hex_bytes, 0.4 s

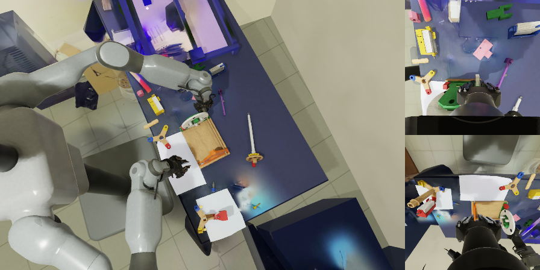R -58 1169 170, 44 87 22, -46 1 89, 18. L 11 1295 454, 3 100 -7, 89 0 45, 22. Camera 1344, 0 97 25, 100 0 0

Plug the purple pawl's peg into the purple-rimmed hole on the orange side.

800800800800800800CDD7FB8145C2800800800C5E
